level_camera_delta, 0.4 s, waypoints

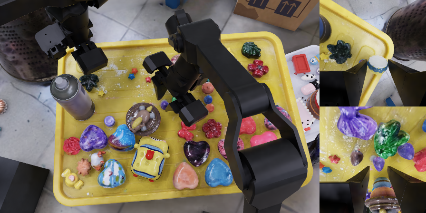R 11 655 227, -32 93 -20, 56 1 -83, 32. L -205 624 359, -21 98 4, -53 -15 83, 36. Camera 679, 0 95 32, 100 0 0

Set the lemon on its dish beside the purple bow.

R497456510547460507501 L518501507498523499493
